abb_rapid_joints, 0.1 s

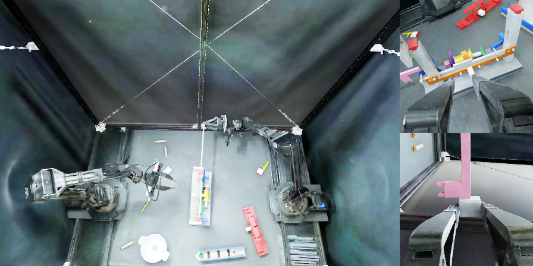R joints -62 37 5 -74 -71 -49, 382 -31 150, -7 100 -4, -9 4 100, 23. L joints 25 -24 58 80 -33 -47, 42 114 193, -17 -91 -38, -93 28 -25, 20. Camera -219 19 1244, 45 -2 -89, 1 -100 2
T_ROB_R: MoveAbsJ [-62.0,36.9,4.5,-74.4,-70.7,-48.6], vmax, fine, tool0;
T_ROB_R: g_MoveTo 23.3;
T_ROB_L: MoveAbsJ [24.9,-24.3,57.8,79.9,-33.2,-47.0], vmax, fine, tool0;
T_ROB_L: g_MoveTo 19.9;

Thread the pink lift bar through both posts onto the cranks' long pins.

T_ROB_R: MoveAbsJ [-61.3,35.7,3.8,-74.0,-70.7,-47.8], vmax, fine, tool0;
T_ROB_R: g_MoveTo 0.0;
T_ROB_L: g_MoveTo 19.2;
